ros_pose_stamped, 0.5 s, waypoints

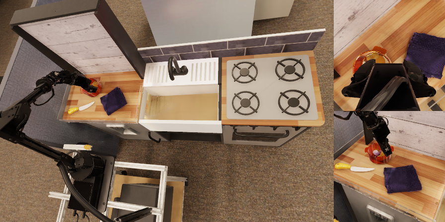R 337 65 65, 25 -23 -94, -65 -76 2, 51. Camera -1 -501 700, 31 30 -90, 10 -96 -28
pose: {position: {x: 0.3375, y: 0.0648, z: 0.0654}, orientation: {x: 0.925, y: -0.339, z: 0.157, w: 0.066}}
gripper: {position: 0.0506}

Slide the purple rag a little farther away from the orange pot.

pose: {position: {x: 0.3021, y: 0.0055, z: 0.0673}, orientation: {x: 0.942, y: -0.329, z: 0.068, w: 0.028}}
gripper: {position: 0.0514}
